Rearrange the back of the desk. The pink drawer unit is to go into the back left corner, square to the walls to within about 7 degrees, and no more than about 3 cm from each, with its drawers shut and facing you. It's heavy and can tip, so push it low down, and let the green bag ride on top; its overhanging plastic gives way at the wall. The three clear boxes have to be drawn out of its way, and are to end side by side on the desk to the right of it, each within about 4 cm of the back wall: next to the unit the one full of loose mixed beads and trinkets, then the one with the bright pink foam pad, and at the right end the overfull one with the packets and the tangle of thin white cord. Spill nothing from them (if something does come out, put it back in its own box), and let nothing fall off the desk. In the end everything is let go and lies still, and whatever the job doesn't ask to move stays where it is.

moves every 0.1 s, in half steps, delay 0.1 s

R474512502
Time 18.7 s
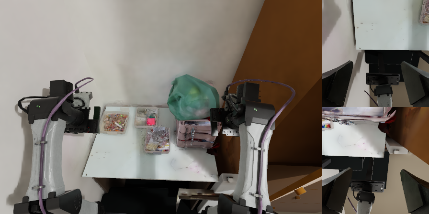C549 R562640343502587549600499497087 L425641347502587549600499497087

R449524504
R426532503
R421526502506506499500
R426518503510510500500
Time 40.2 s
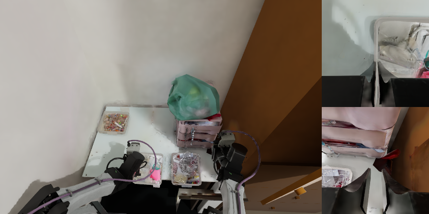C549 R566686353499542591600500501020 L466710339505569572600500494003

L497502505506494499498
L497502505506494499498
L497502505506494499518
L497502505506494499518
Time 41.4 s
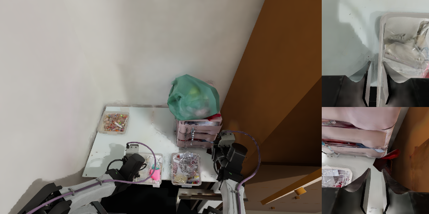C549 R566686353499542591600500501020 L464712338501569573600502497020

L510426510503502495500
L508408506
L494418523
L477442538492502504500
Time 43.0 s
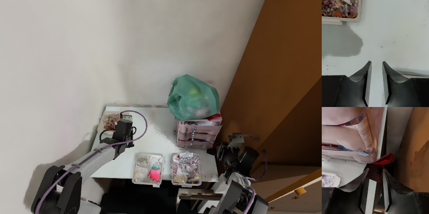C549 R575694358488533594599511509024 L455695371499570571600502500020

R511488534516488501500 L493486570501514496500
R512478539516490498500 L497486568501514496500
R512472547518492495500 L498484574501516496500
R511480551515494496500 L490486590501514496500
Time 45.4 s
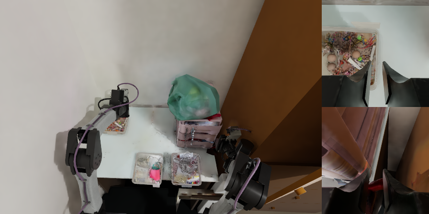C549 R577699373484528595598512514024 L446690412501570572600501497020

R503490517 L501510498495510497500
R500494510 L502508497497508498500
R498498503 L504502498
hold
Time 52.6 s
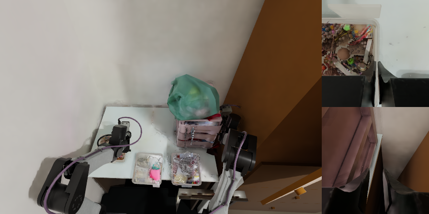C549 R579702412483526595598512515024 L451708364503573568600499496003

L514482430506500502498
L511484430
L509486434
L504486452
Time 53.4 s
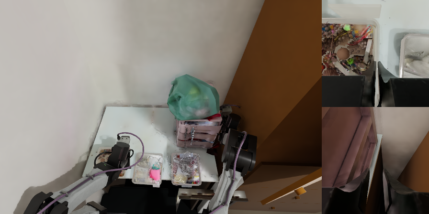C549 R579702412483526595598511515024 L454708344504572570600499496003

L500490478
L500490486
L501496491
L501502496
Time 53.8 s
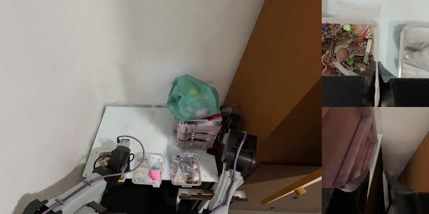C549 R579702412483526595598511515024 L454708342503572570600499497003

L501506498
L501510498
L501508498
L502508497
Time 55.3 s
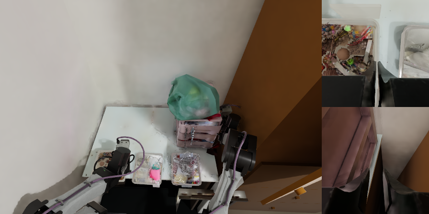C549 R579702412483526595598511515023 L454708342502570572600499498003

R377506496493462517500 L502508494
R364506495493460517500 L502508494
R350506490492460519500 L502508494
R351506488492460519500 L502508494
R350506486492462519500 L502508494
R352508479490464518500 L502508494
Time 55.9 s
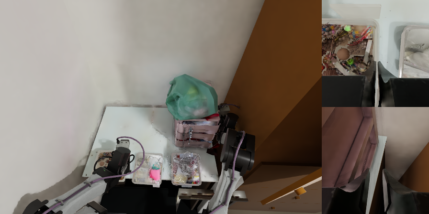C549 R574702414480526595598511518022 L454708342502570572600499498003

R357508476490466518500 L502508494
R357508473490468518500 L502508494
R354508469490468518500 L502508494
R358508467488466518500 L502508494
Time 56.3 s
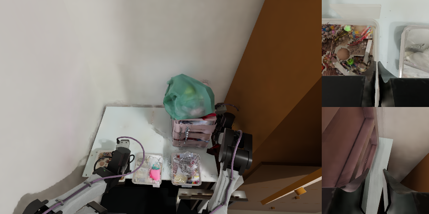C549 R571701414481524595598509517022 L454708342502570572600499498003

R354510466488466518500 L502508494
R352510465487466520500 L502508494
R352510465488466518500 L502506494
R359510465487466520500 L502508494
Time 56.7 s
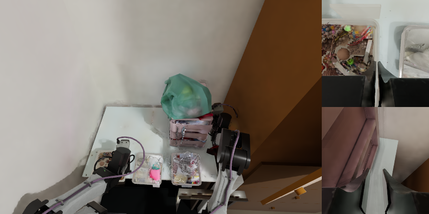C549 R567701414481524595598509517022 L454708342502570572600499498003

R358508464487466520500 L502508494
R355508465488466518500 L502508494
R352508465488466518500 L502508494
R358510464488466518500 L502506494
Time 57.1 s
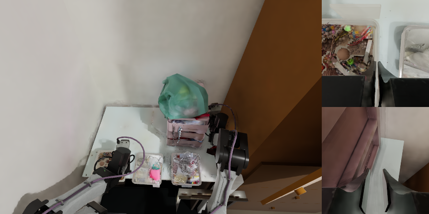C549 R563701414481524595598509517022 L454708342502570572600499498003

R358508464488464518500 L502506494
R359508462488466518500 L502506494
R357506461488466518500 L502508494
R362506462488466518500 L502506494
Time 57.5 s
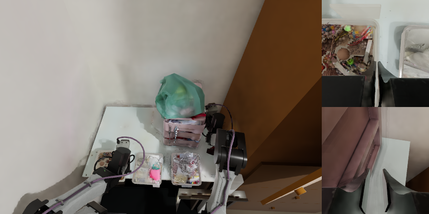C549 R559701414481524595598509517022 L454708342502570572600499498003

R359506458488464518500 L502508494
R362506457489464517500 L502508494
R361506459489464517500 L502506494
R360506461489464517500 L502508494
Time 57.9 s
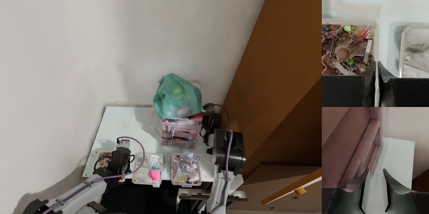C549 R556701413482524595598509517022 L454708342502570572600499498003

R364506461489462517500 L502508494
R366506460489462517500 L502506494
R366506460489462517500 L502508494
R365506457489462517500 L502508494
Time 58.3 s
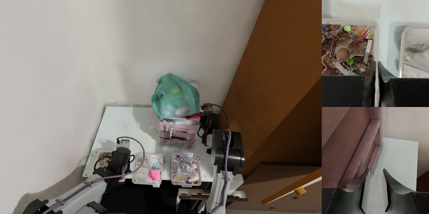C549 R554701413482524595598509516022 L454708342502570572600499498003

R365506457489462517500 L502508494
R368506456489462517500 L502506494
R372506457489462517500 L502508494
R375506456489462517500 L502506494
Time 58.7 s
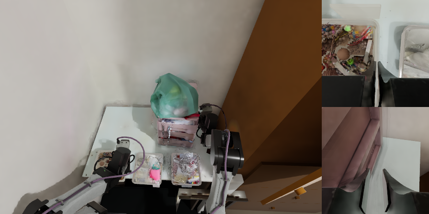C549 R553701413482524595598509516022 L454708342502570572600499498003

R378506456489462517500 L502506494
R500500500500500500500 L502506494
L502506494
R491500499 L502506494
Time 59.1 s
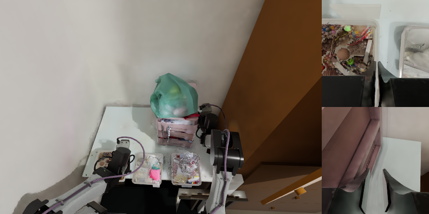C549 R552701413483524596598509515023 L454708342502570572600499498003

R488500499 L502508494
R488500499 L502508494
R488500499 L502508494
R488500499 L502506494
R488500499 L502506494
R488500499 L502508494
R489500498 L502508494
R489500498 L502508494
R489500498 L502508494
R491500499 L502508494
R491500499 L502506494
R491500499 L502506494
R491500499 L502508494
R491500499 L502508494
R491500499 L502506494
R478502497498488503500 L502506494
R466504494496480507500 L502506494
R454506493495470511500 L502506494
R441508491492462516500 L502508494
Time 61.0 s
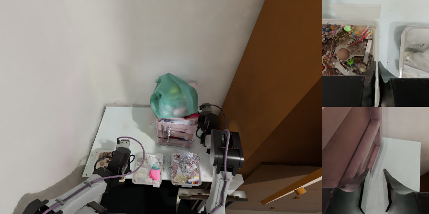C549 R552701413482524595598509516023 L454708342502570572600499498003

R420508487492456519500 L502506494
R398506479492452519500 L502506494
R375506474492452519500 L502508494
R354506466491450520500 L502506494
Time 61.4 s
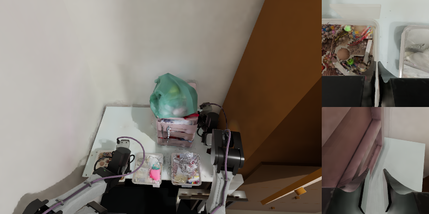C549 R551701414476525594597511522023 L454708342502570572600499498003

R349506466492452519500 L502508494
R359508465492454519500 L502506494
R367508465490458518500 L502506494
R378510463490462518500 L502506494
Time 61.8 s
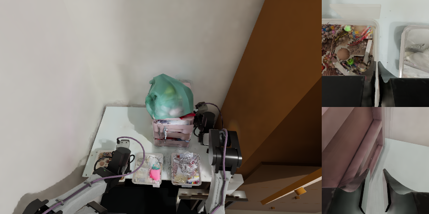C549 R543700414470524592595511528022 L454708342502570572600499498003

R382510464490466518500 L502508494
R380512462489468517500 L502508494
R379512464490468515500 L502506494
R379512461490470515500 L502506494
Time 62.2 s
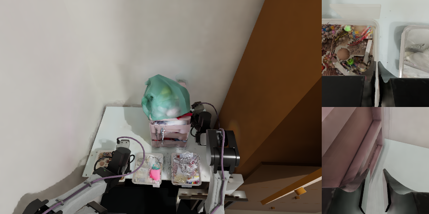C549 R537699414469523592595511530022 L454708342502570572600499498003

R379512461489470517500 L502508494
R382514461489470517500 L502508494
R384514460489472517500 L502506494
R387514460488472514500 L502506494
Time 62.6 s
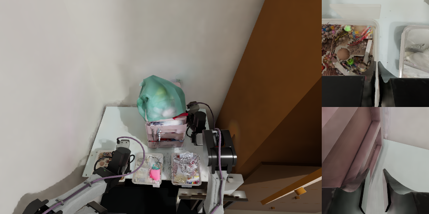C549 R530699414466522592594512532022 L454708342502570572600499498003

R388514458488474514500 L502508494
R388516458488474514500 L502508494
R390516459488476514500 L502506494
R392516456488476514500 L502506494
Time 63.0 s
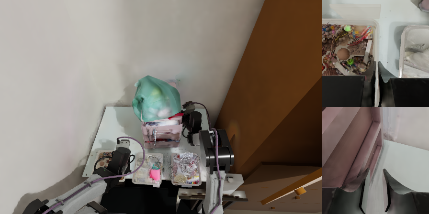C549 R524698414465521591594512533022 L454708342502570572600499498003

R392516456488476514500 L502506494
R392516456488476514500 L502508494
R393516454488478511500 L502506494
R395516455488478511500 L502506494
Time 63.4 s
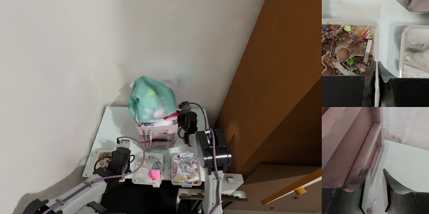C549 R519698413465520591594512533022 L454708342502570572600499498003

R395516455488478511500 L502506494
R397516457488478511500 L502506494
R395518458488478511500 L502506494
R394516457488478511500 L502508494
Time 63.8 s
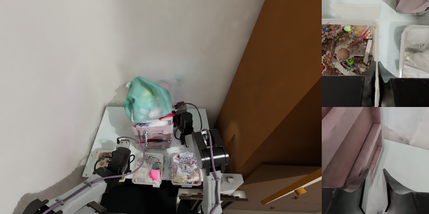C549 R514697413465520592594512533022 L454708342502570572600499498003

R392516456488476511500 L502506494
R390516459488476511500 L502506494
R389516461488476511500 L502506494
R389516461488476511500 L502506494
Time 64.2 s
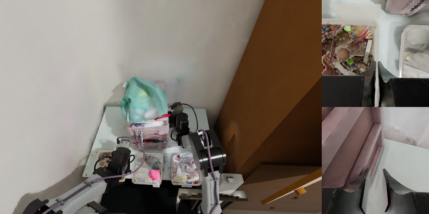C549 R508697412466520592594512532022 L454708342502570572600499498003

R389516461489476512500 L502506494
R390516462489476512500 L502506494
R390516466489476512500 L502506494
R390516466489474512500 L502506494
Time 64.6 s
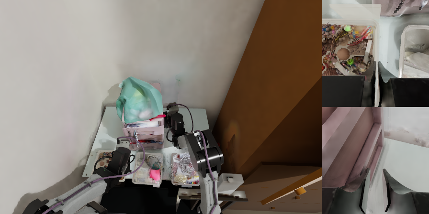C549 R503697411466520592594512532022 L454708342502570572600499498003

R376516462488472514500 L502506494
R387516464489474512500 L502506494
R392514463489476512500 L502506494
R405516465489476512500 L502506494
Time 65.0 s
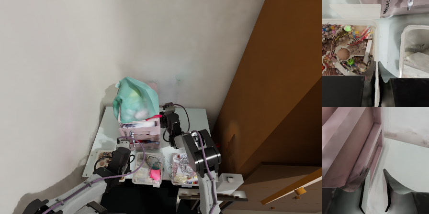C549 R497696411465520592594512533022 L454708342502570572600499498003

R417516466489476512500 L502506494
R416516467489476512500 L502506494
R411516467489476512500 L502506494
R411516467489476512500 L502506494
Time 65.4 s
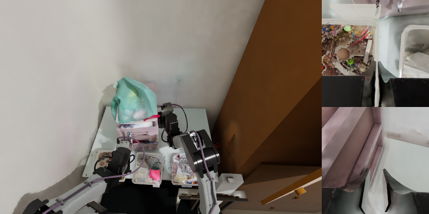C549 R496696410465520592594512533022 L454708342502570572600499498003

R411516467490476510500 L502506494
R413516465490478510500 L502506494
R417516466490478510500 L502506494
R420516465490478510500 L502506494
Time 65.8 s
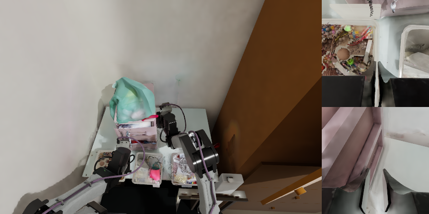C549 R494696410465520592594513533022 L454708342502570572600499498003

R424518466490476510500 L502506494
R428516463490476510500 L502506494
R500500500500500500500 L502506494
L502506494
R497500498 L502506494
R498500496 L502506494
R499500494 L502506494
R501500496 L502506494
R501500496 L502506494
R501500496 L502506494
R501500496 L502506494
R501500496 L502506494
R501500496 L502506494
R501500496 L502506494
R501500496 L502506494
R501500496 L503506492
R501500496 L503506492
R501500496 L502506494494502501518
R501500496 L500506493494502501518
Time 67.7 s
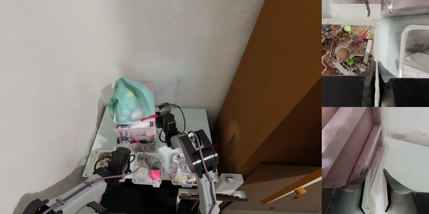C549 R493696410465520592594513533022 L454709342502570572600500498006

R501500496 L502506494497502501514
R501500496 L506492502
R501500496 L507486507505502496500
R501500496 L506486509505502496500
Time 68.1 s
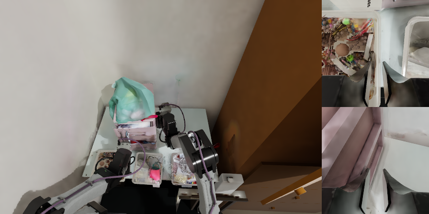C549 R493696410465520592594513533022 L454711340501572569600501497020

R501500496 L505486511505500496500
R501500496 L503486509
R501500496 L502470508
R501500496 L502452508
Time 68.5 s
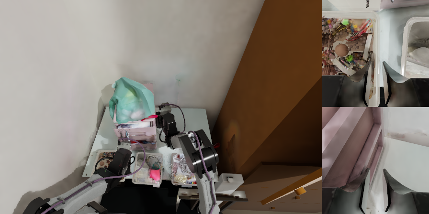C549 R493696410465520592594513533022 L454710340502572569600501497020

R501500496 L503428507
R501500496 L502412501
R501500496 L479418471502500501500
R501500496 L457432442503500502500
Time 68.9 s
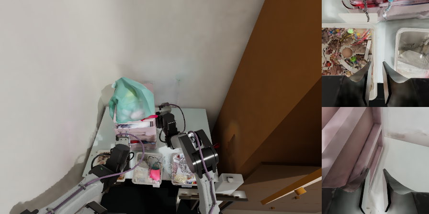C549 R493696410465520592594513533022 L455697342504568573600498497020

R501500496 L429462447504500505500
R501500496 L414484471507500507500
R501500496 L403508490505502511500
R501500496 L435522492499510512500
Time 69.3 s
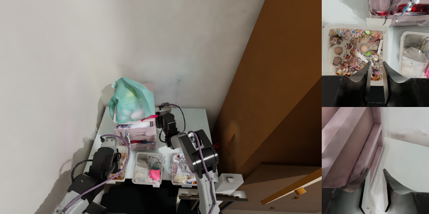C549 R493696410465520592594513533022 L441688337500560580600495504020

R501500496 L448514499503516509500
R501500496 L451504505510520507500
R501500496 L438500509515516506500
R501500496 L454492515518520505500
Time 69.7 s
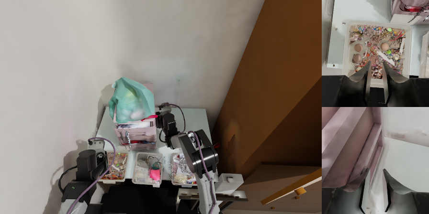C549 R493696410465520592594513533022 L428691335496560580600497507020

R501500496 L471486521520524506500
R501500496 L479484524520524506500
R501500496 L480488523518520505500
R501500496 L481490521514518505500
